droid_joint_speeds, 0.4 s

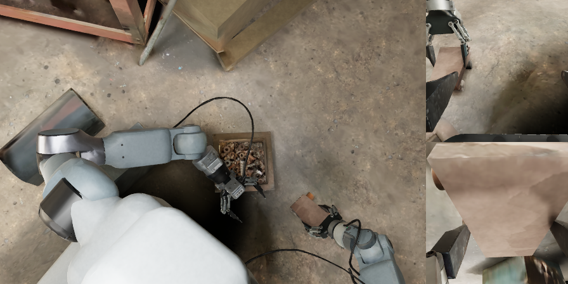R joints -26 34 -57 75 -158 -1 35, 338 -246 50, 3 49 -87, -99 12 3, 78. L joints 62 -55 15 -92 -5 -9 51, 218 -77 188, -11 -91 -39, -99 12 -2, 101. Camera 130 13 1455, 14 11 -98, 63 -78 0

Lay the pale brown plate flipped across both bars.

[0.00, 0.00, -0.01, 0.00, 0.00, 0.00, 0.00, 0.63, 0.00, 0.00, 0.00, 0.00, 0.00, 0.00, 0.00, 0.00]
